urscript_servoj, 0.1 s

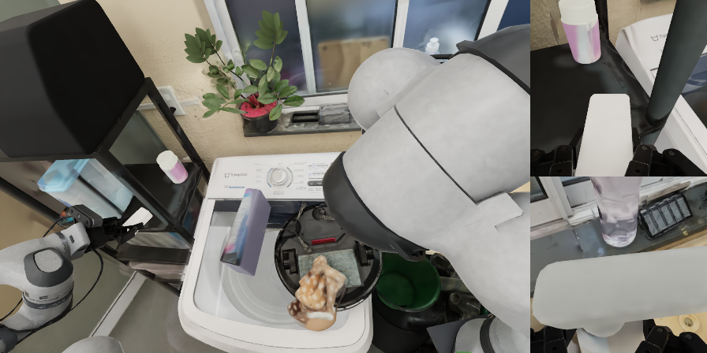R joints 75 38 -79 -141 -73 184 129, 557 -382 325, 52 -47 -72, -70 -71 -4, 69. L joints -72 -63 112 -135 21 161 75, 537 513 299, 56 -52 -64, -67 -74 1, 49. Camera -18 -19 998, 65 8 -76, -16 -96 -23
servoj([1.3113, 0.6685, -1.3751, -2.4619, -1.2752, 3.2201, 2.2564]) # right
rq_move(55) # right
servoj([-1.2570, -1.1060, 1.9483, -2.3643, 0.3716, 2.8181, 1.3167]) # left
rq_move(113) # left

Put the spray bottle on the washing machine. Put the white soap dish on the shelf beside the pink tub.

servoj([1.3738, 0.6946, -1.3908, -2.4016, -1.2878, 3.2623, 2.2417]) # right
rq_move(170) # right
servoj([-1.4505, -1.0723, 2.0267, -2.2633, 0.3424, 2.9624, 1.2042]) # left
rq_move(230) # left
